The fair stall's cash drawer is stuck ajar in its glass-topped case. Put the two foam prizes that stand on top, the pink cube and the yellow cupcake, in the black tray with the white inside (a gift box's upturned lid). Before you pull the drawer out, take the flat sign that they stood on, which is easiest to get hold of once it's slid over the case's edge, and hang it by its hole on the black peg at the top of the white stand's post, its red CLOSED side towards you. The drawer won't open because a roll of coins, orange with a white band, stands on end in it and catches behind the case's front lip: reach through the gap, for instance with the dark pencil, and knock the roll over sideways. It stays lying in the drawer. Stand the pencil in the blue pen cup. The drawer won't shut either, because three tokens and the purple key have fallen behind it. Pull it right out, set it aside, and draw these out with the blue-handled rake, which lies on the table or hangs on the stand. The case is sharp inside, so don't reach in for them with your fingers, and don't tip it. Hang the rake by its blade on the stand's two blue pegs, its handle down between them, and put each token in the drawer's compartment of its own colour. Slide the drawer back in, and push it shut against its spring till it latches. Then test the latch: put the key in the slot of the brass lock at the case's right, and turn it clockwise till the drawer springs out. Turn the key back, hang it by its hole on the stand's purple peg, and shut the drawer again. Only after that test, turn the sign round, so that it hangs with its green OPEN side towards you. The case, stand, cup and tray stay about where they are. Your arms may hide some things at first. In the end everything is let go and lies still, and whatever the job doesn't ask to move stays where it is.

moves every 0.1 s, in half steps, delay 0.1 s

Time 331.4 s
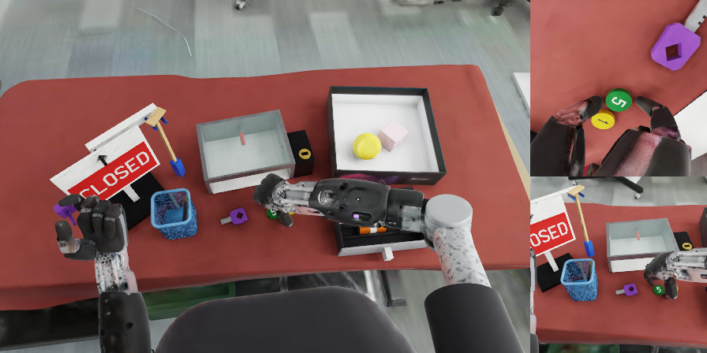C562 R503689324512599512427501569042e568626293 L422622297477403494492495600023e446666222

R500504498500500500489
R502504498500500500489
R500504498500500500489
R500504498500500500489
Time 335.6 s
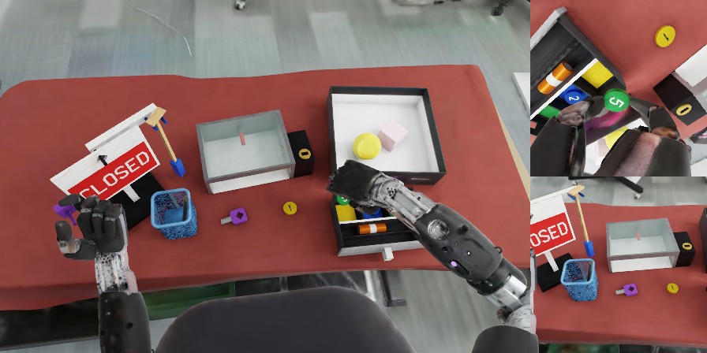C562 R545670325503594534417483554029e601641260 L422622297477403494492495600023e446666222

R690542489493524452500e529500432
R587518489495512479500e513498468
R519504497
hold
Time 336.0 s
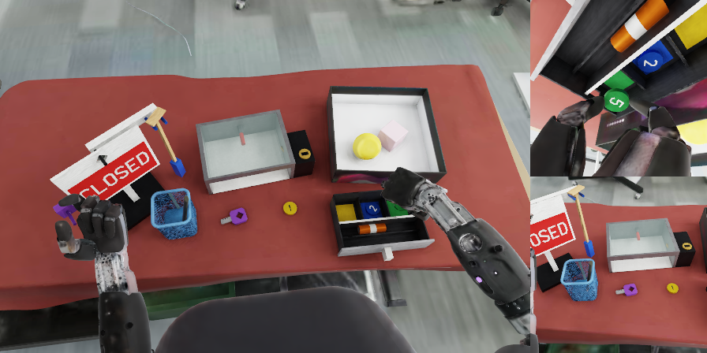C562 R574676324530591530423505564029e605641250 L422622297477403494492495600023e446666222

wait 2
R503510505502500502500e496506497
R508532513505496505500e489518494
R508540513505496507500e487520494
R503524505e494510497
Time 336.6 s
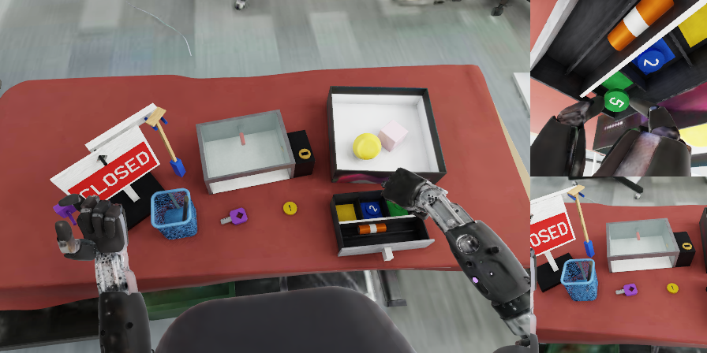C562 R575680326527590533422501563029e604643249 L422622297477403494492495600023e446666222

R500506500
hold
hold
hold
R498502500500498500525
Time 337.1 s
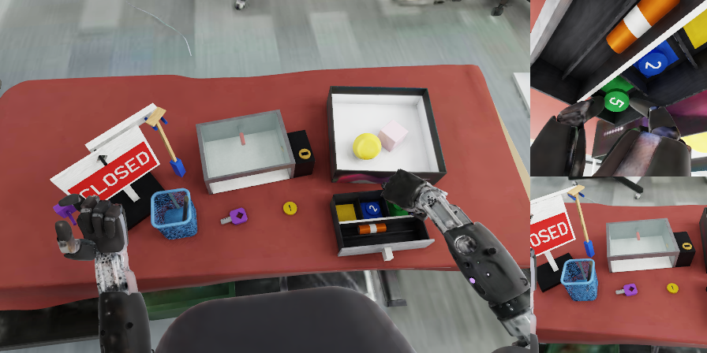C562 R575682326526591533422500563029e604644249 L422622297477403494492495600023e446666222

R500502500500498500525
R500500500500500500512
R500500500500500500506
R500500500500500500505
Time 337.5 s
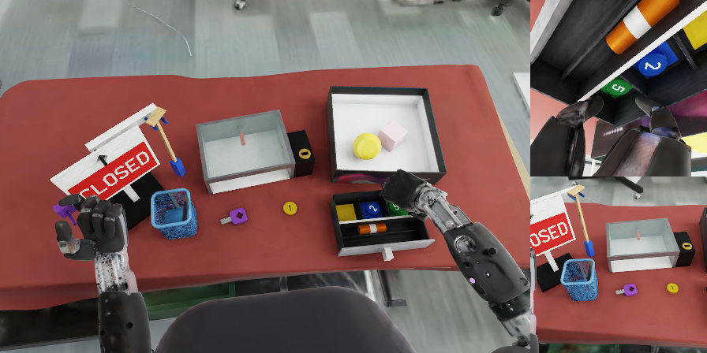C562 R575682326526591533422500562041e604643249 L422622297477403494492495600023e446666222

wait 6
R483482493497490493500e506486511
R455452475489472482500e518460527
R452446468487468478500e520454529
R478472484496484489500e510476516
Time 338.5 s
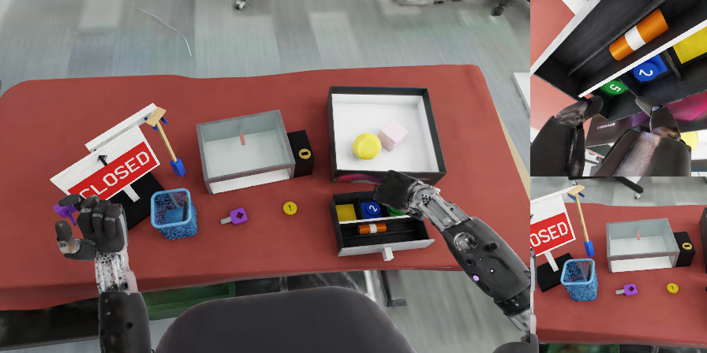C562 R570676323530590531415510552041e606640252 L422622297477403494492495600023e446666222

R494494497
hold
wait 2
R483500503500498502500e495502509
R443498516500492510500e483504534
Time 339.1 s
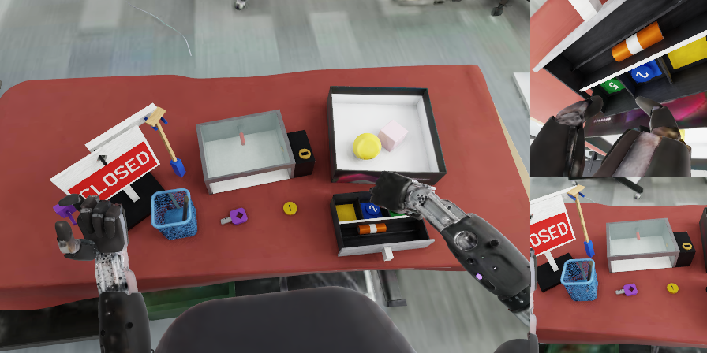C562 R568674322530590532413512548041e606637255 L422622297477403494492495600023e446666222

R399492527502486516500e468502562
R370482533501482518500e457494580
R368476528502482514500e451486583
R391474522503484509500e455482570
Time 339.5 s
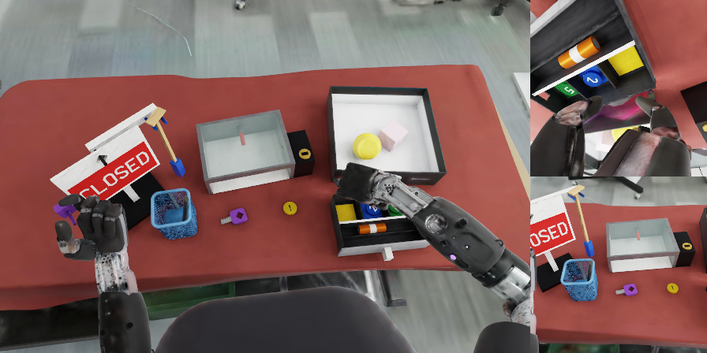C562 R546672327517592534408502540041e600637266 L422622297477403494492495600023e446666222

R431482512501488504500e471484546
R473492506e487492518
R496500501
hold
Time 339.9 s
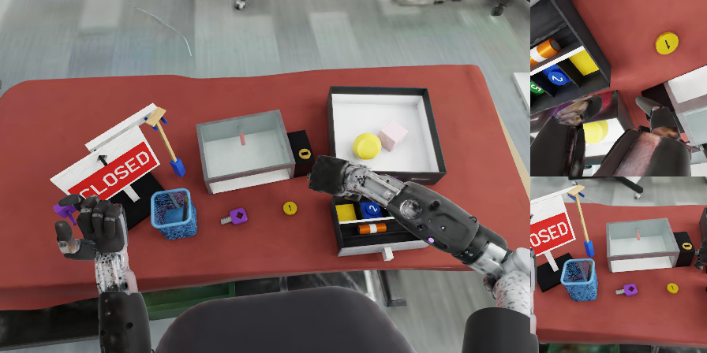C562 R534669329511593536406499533042e594634275 L422622297477403494492495600023e446666222

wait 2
R488510500498498500500e493502507
R456534497496494501500e472506522
R422554492493490503500e452508537
R409564488494486499500e439504543
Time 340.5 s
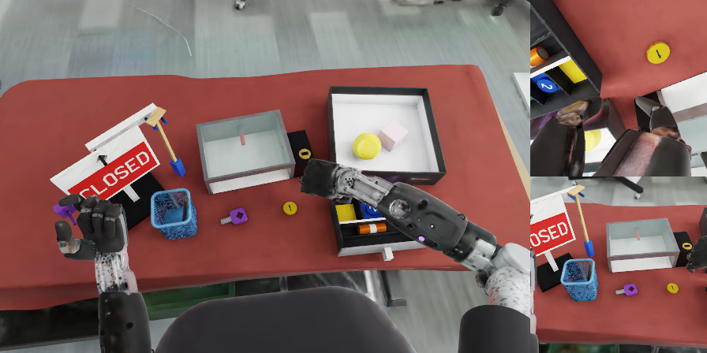C562 R528674328510594534405499531042e591635277 L422622297477403494492495600023e446666222

R419556490497486495500e439500541
R448534494501492496500e458498526
R480512499e484498510
hold
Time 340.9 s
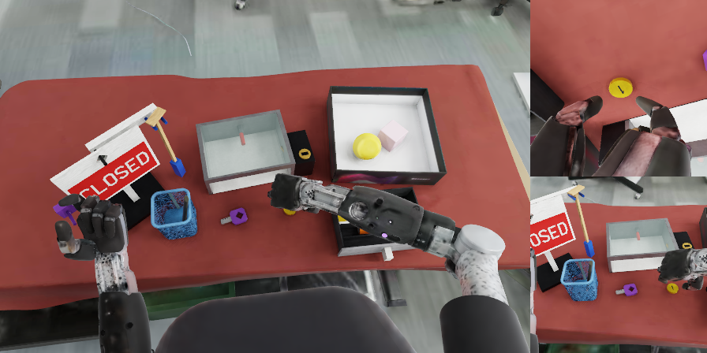C562 R514684326509594533403501523042e581636284 L422622297477403494492495600023e446666222

hold
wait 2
R500512502e498504500
R500534500e492512497
R502540498e493516495
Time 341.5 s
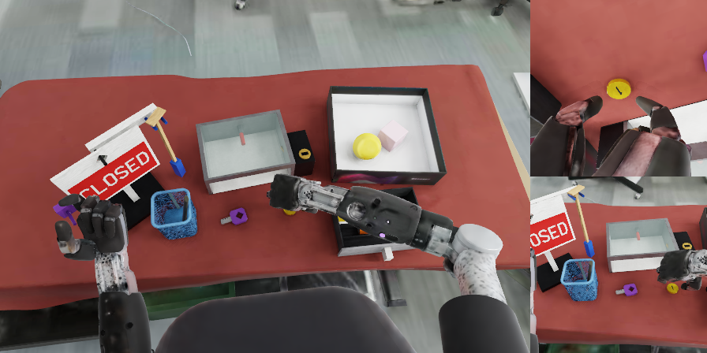C562 R514685326508594534403500523042e580636284 L422622297477403494492495600023e446666222

R502524498e496510497
R500506498
R500506498
R502506498
R502506498
R502506498
R502506498
R502506498
R502506498
R502506498
R502506498
R502506498
R502506498
R502506498
R502506498498500500495
R502506498498500500495
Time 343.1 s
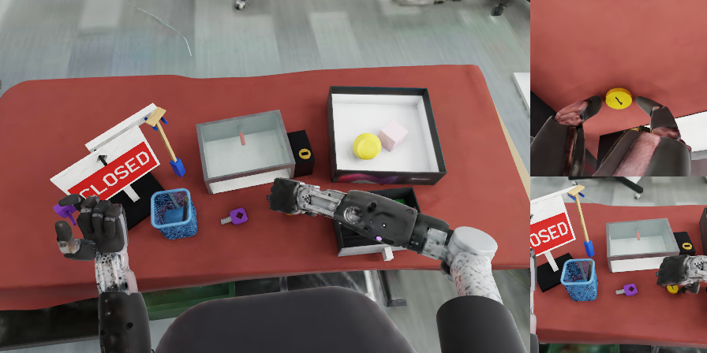C562 R514689326508594534403500523042e579637284 L422622297477403494492495600023e446666222

R502506498498500500489
R502506498498500500489
R502506498498500500489
R502504498500500500489
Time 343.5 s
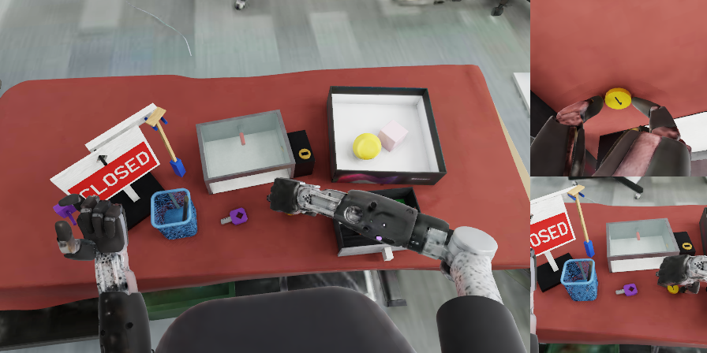C562 R514689326508594533403500523032e579637284 L422622297477403494492495600024e446666222

R500502498500500500489
R500502498500500500495
R500502498500500500495
R500502498498500500495
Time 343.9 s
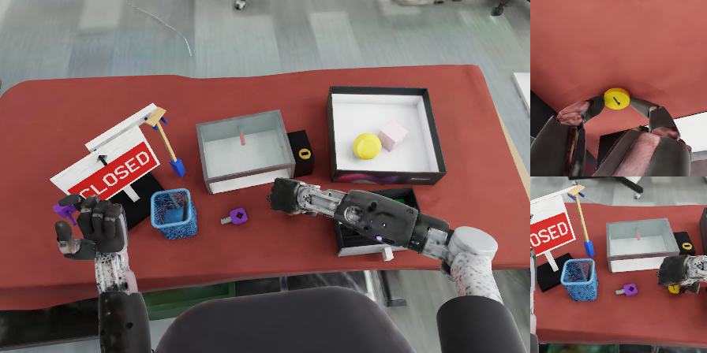C562 R514689326508594534403500523029e580637283 L422622297477403494492495600024e446666222

R500502498498500500505
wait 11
R521484497497508506500e524494491
R564436494491522517500e571474470
R594394492492530523500e602454453
R576406489497522518500e581458458
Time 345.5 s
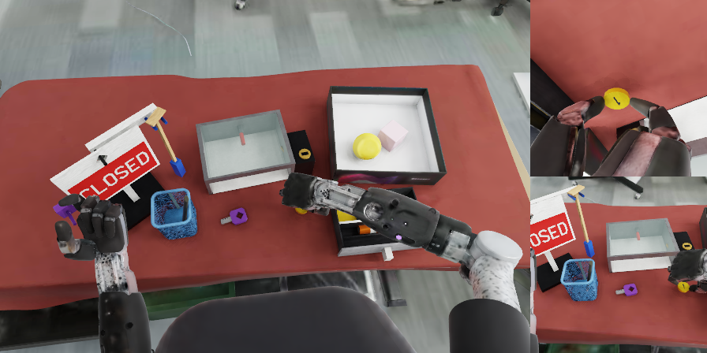C562 R522680325504596529406494533029e587634280 L422622297477403494492495600024e446666222

R533456493499508508500e536480479
R507490497
hold
hold
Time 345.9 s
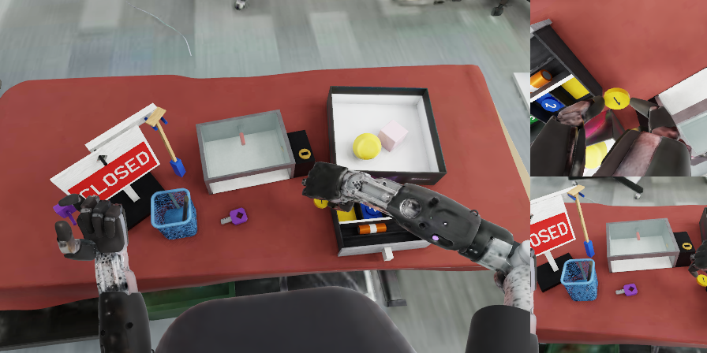C562 R529672324500596527409489540029e597629275 L422622297477403494492495600024e446666222

hold
R538502500492514497500e518490489
R606510494479544491500e546470467
R619508490477550488500e549464461
R562502493489524494500e523480479
R512500498
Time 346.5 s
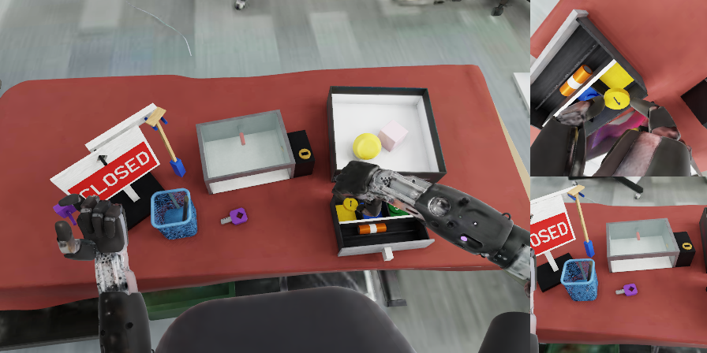C562 R546673323510598514421499561029e603625270 L422622297477403494492495600024e446666222

hold
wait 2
R497510504505500505500e501510494
R494534511515500519500e501532478
R494554511520500527500e503546466
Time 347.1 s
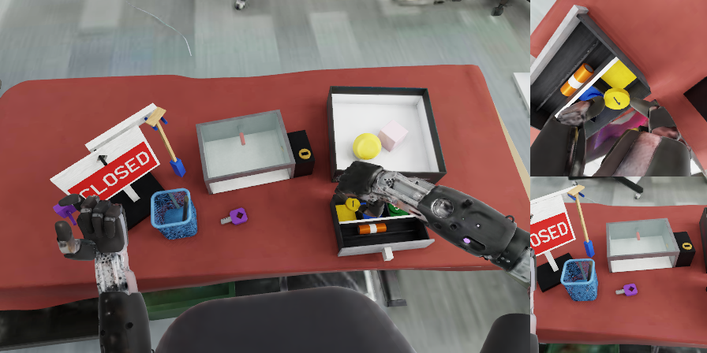C562 R546675324506598518421494562029e604626269 L422622297477403494492495600024e446666222

R502548502515502523500e503538468
R502522498505502509500e502518484
R502506500
hold
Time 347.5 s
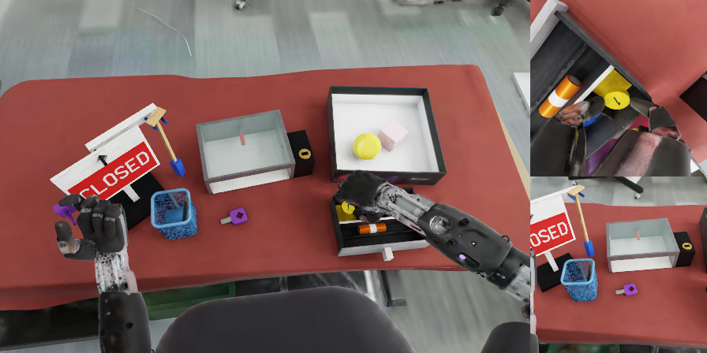C562 R546682324495596526423479561029e604632264 L422622297477403494492495600024e446666222

hold
hold
R500500500500500500525
R500500500500500500525
R500500500500500500512
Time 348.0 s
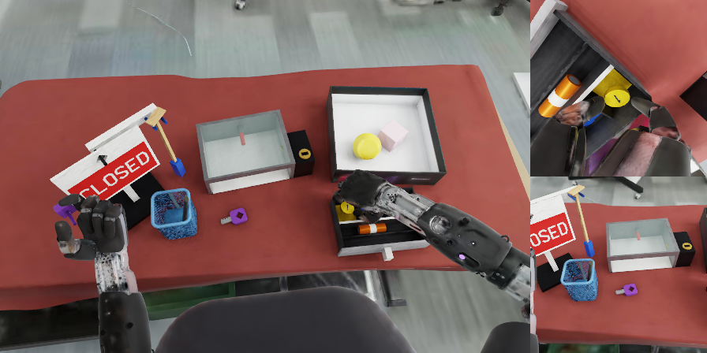C562 R546682324495596526424479561036e604632264 L422622297477403494492495600024e446666222

R500500500500500500505
hold
R500500500500500500505
R500500500500500500505
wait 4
R485470492497500504500e502494500
R458416471490498511500e506484503
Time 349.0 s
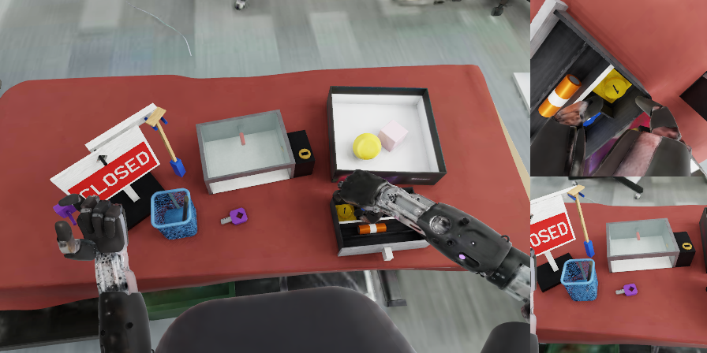C562 R545681324494597525424480561041e604632264 L422622297477403494492495600024e446666222

R453402464488496512500e508482503
R476448482495496505500e504490503
R494488497
hold
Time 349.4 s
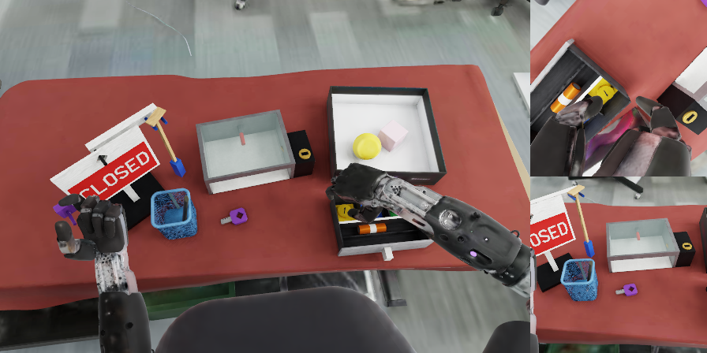C562 R539668319489597520424479561041e605630265 L422622297477403494492495600024e446666222

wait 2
R490506502497504506500e495506503
R460518512487512518500e477524517
R422532522475524533500e450546533
R387540525466532539500e424558545
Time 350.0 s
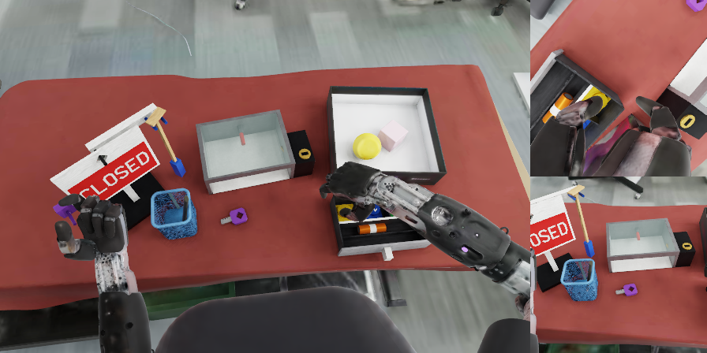C562 R533670321481597514430476568042e600633268 L422622297477403494492495600024e446666222

R359544521457534540500e403560550
R345544511452532537500e387554549
R343540496451528529500e382542543
R356532486455524517500e390528532
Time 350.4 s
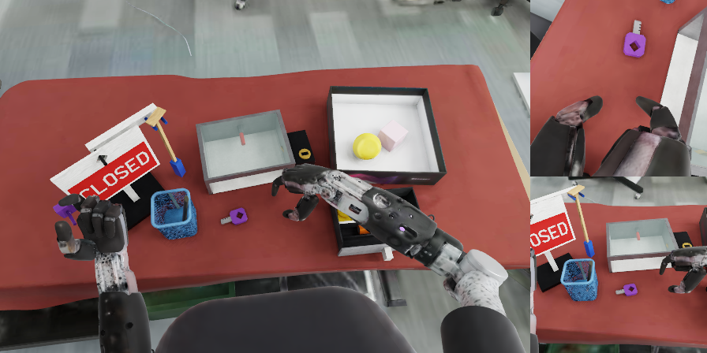C562 R503679324455589491456487589042e581644277 L422622297477403494492495600024e446666222

R388522481466516511500e410516521
R431512485481508505500e446508510
R475506494492504501500e479502505
R496502499
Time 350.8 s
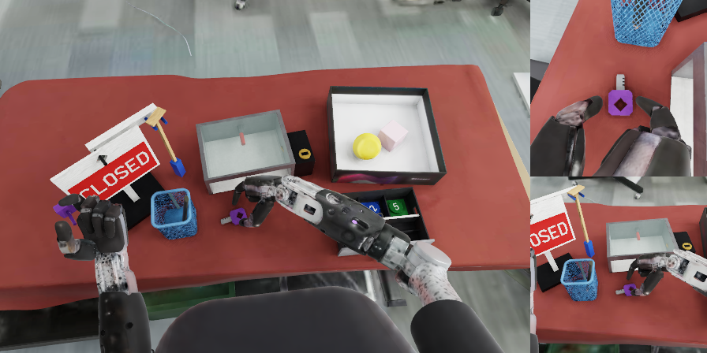C562 R484683321447582478466504594042e565648281 L422622297477403494492495600024e446666222

hold
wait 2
R500514502e496502497
R500536500e489510494
R498542498e487512492
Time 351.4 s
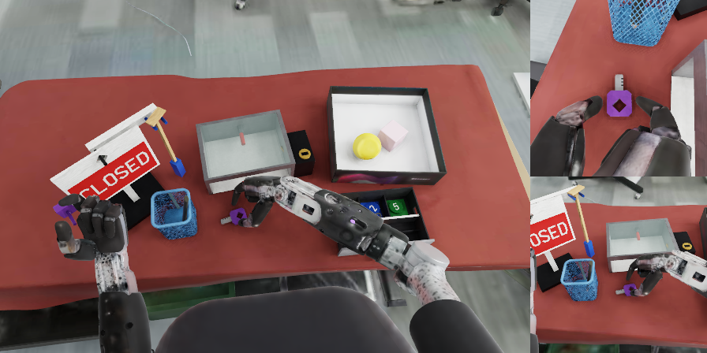C562 R483685322447582478467504594042e564648281 L422622297477403494492495600024e446666222

R501524496e493508495
R500506498
hold
hold
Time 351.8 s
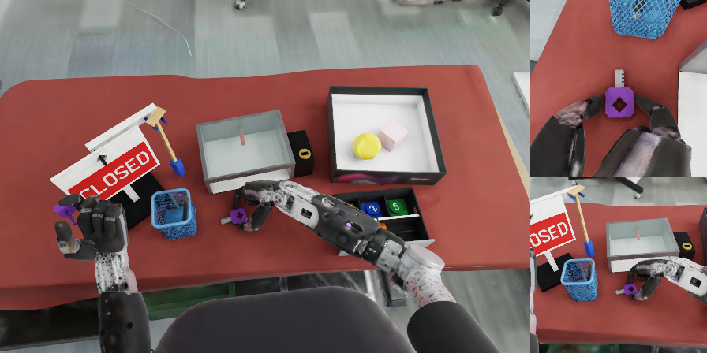C562 R483689322447582478467504594042e563650280 L422622297477403494492495600024e446666222

hold
R500502498500500500494
R500502500500500500494
R500500500500500500488
R500500500500500500488
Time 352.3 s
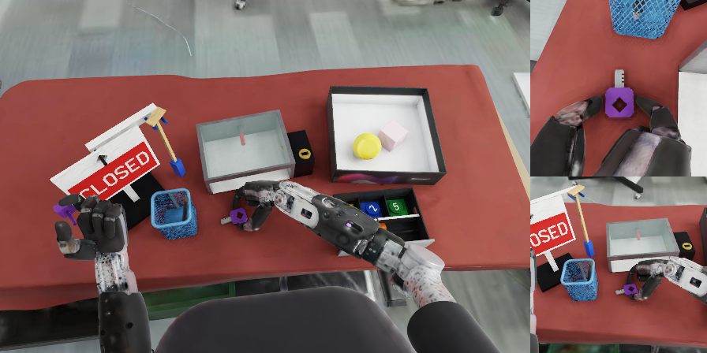C562 R483689322447582478466504594039e563650280 L422622297477403494492495600024e446666222

R500500500500500500488
R500500500500500500488
R500500500500500500494
R500500500500500500494
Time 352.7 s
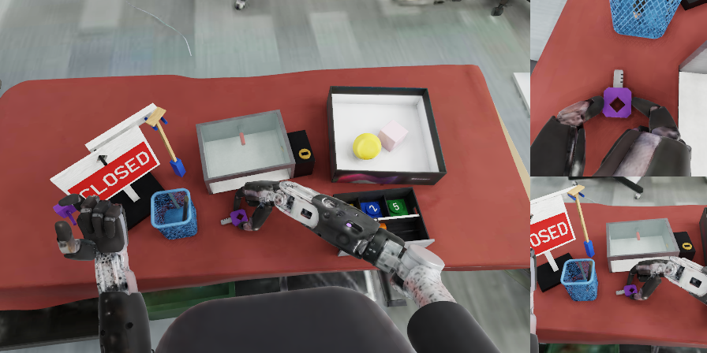C562 R483689321447582478466504594032e563650280 L422622297477403494492495600024e446666222

R500500500500500500494
R500500500500500500504
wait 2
R508492499508496499500e510500498
R529476498526486500500e534504487
R545460497538478502500e554504480
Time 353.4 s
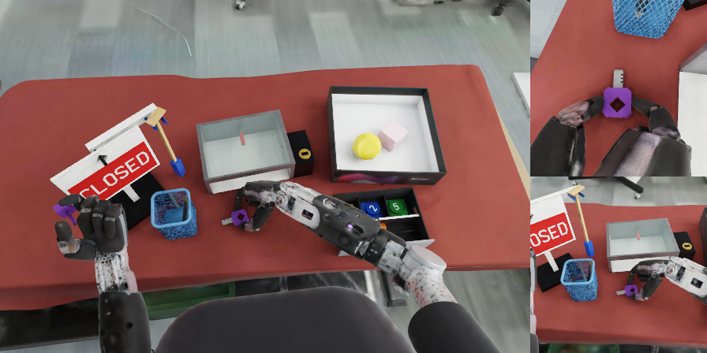C562 R485688321448583481464499593032e565650279 L422622297477403494492495600024e446666222

R537464496530482501500e545502483
R516482498514494500500e519500493
R502494498
hold
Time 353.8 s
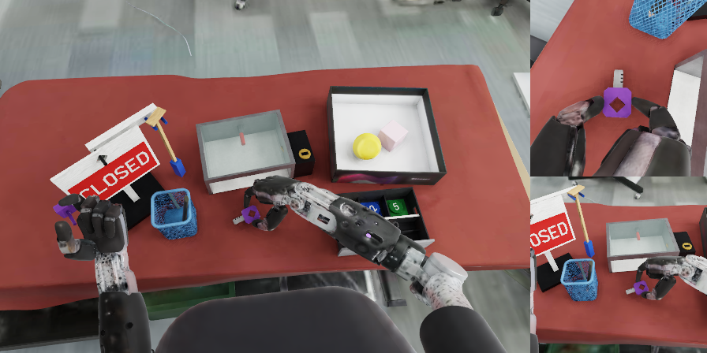C562 R491683321449586490455483588032e572650277 L422622297477403494492495600024e446666222

hold
hold
R503484507508496501500e506496501
R511446518530488505500e516492500
R522398530554482506500e530486501
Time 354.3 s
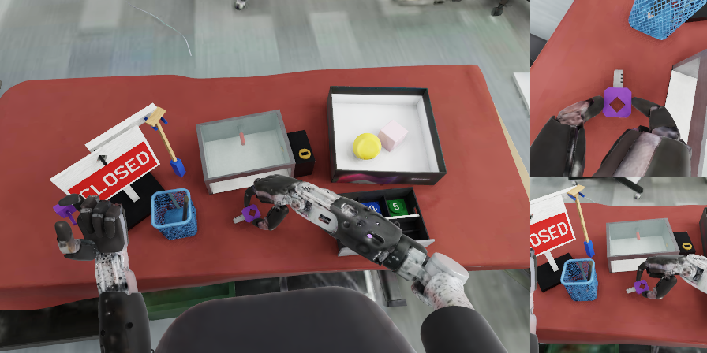C562 R491680322449586494453478585032e573650276 L422622297477403494492495600024e446666222

R530368531568480504500e538480500
R535362524573480499500e539478498
R534380513563484496500e533482497
R523422506541490498500e521488497
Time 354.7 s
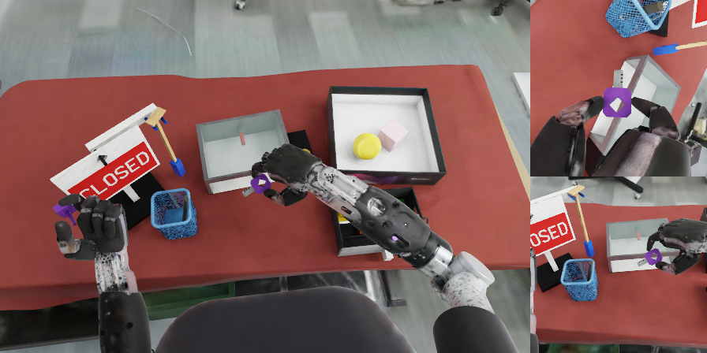C562 R498654327447580528443442557032e580646276 L422622297477403494492495600024e446666222

R510468502516496500500e508494499
R502494500
hold
hold
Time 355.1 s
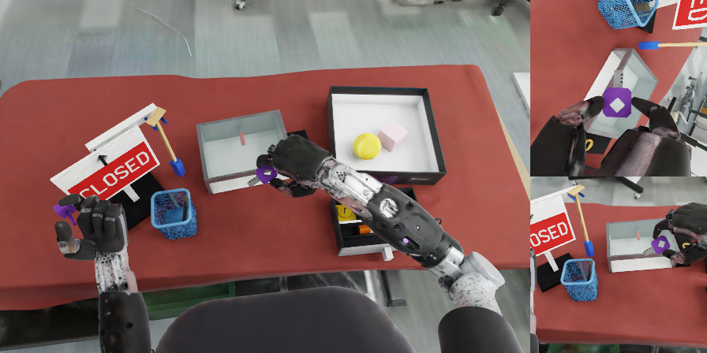C562 R500648328446576536441435548032e582645276 L422622297477403494492495600024e446666222

hold
L513504506493502505500e499500494
L548518516480506513500e501502480
L591536524464512523500e505502464
L626554523453516531500e510502451
L644566512448516537500e513500443
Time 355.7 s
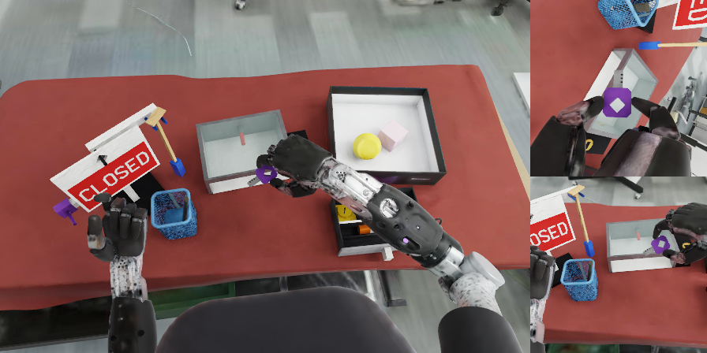C562 R500648328446576536441435548032e582645276 L436627301490401514498514599024e447666217

L644570496452514537500e513498441
L630564484461512532500e512494447
L602550479470508524500e511494457
L561528483482504513500e508496473
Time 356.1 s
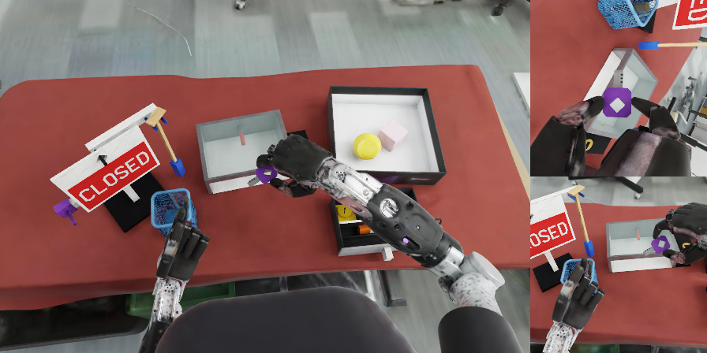C562 R500648328446576536441435548032e582645276 L465640300518412545499545589024e449666207

L522510491493502505500e504498488
L505500497
hold
hold
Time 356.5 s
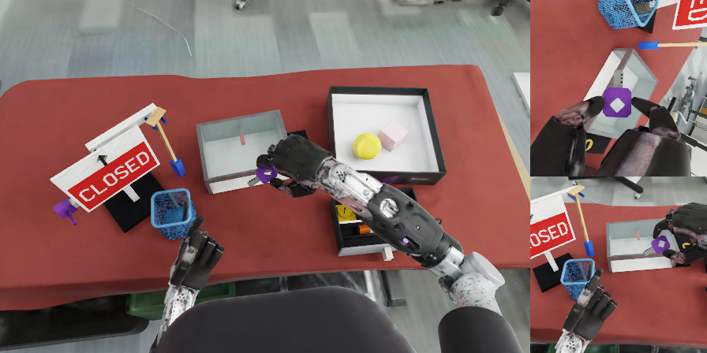C562 R500648328446576536441435548032e582645276 L470643299522416549498550587024e450665205

hold
L512510514495502503500e502502512
L538532552486504512500e505506545
L571550590479508521500e511508585
L589554603478510525500e517504602
L587544590480510525500e518498596
